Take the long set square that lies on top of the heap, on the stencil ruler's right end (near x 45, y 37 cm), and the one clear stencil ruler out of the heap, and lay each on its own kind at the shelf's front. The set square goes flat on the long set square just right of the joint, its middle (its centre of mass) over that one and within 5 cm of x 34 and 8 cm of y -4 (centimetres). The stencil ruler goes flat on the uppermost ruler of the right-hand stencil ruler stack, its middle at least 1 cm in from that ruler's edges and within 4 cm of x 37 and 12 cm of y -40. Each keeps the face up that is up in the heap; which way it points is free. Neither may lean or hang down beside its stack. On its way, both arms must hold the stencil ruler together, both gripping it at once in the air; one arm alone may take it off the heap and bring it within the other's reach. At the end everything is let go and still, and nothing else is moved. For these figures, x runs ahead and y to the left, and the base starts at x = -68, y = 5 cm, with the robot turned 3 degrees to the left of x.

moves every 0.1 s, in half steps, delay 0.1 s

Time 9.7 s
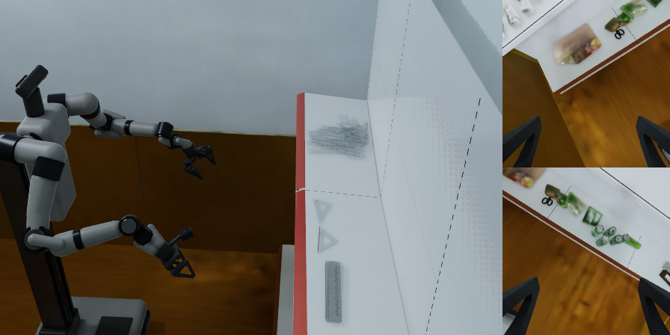C534 R452828578564577507544471415089e338785568 L459830726557581486441529425089e349781749

R486422495491468511500 L481424517513536511500
R487420491489470511500 L485420519515536511500
R490418493489470509500 L483422519515536511500
R490416497491468509500 L483422517513536509500
R488418495491468511500 L479424517513534511500
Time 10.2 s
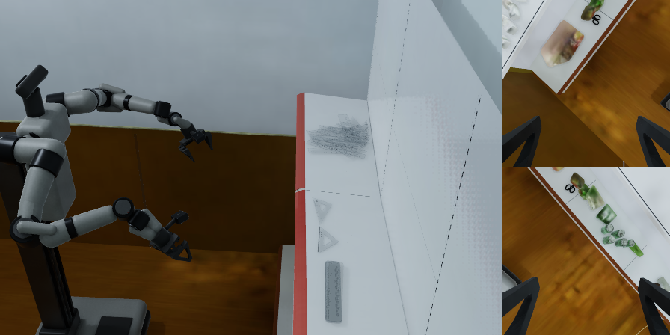C534 R448813578552584516567472431089e339768557 L454814729544587480419529448089e349761761

R488418493491468511500 L479424517515534511500
R488416497491468509500 L481424515513536511500
R486418495491470509500 L481424517513536511500
R486418495491470509500 L481424519513534511500
R488418495491470509500 L481426523515532511500
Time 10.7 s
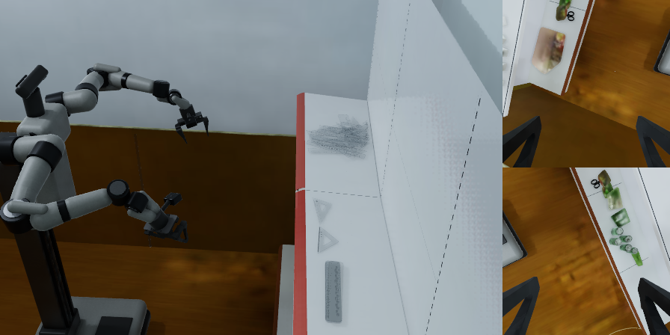C534 R443793578535590524588477458089e339748551 L449794733526594478404523483089e348740765

R490418495491470511500 L479424521515534511500
R490420493489470509500 L481424519513534511500
R488420495489470509500 L481422521513532511500
R488426495491472509500 L483426521513532509500
R490430495493474508500 L485428519513532509500
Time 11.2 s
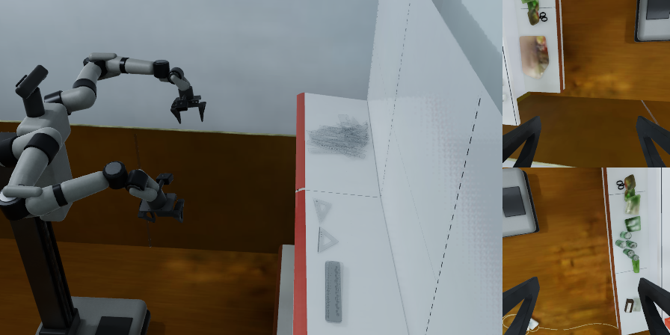C534 R439774577519595525598485484089e340736551 L443776737510598484402512515089e348730764

R494446496494480504500e508460507 L491446513508524507500
R498460500496486502500e504460508 L494460504504516504500e506478494
R500472500498492500500 L498480502502508502500e502474494
R504478498 L502484504
R502492500 L504488504
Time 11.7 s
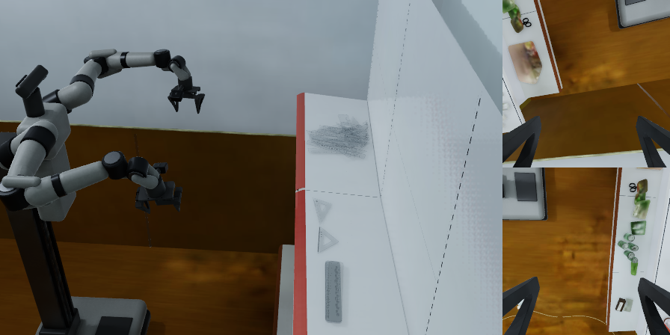C534 R438767577513596524599488496089e341730552 L441768739504599487404507527089e349728763

R500496500 L500496502
hold
R500496500
R502496500
R500496500
R500496498
hold
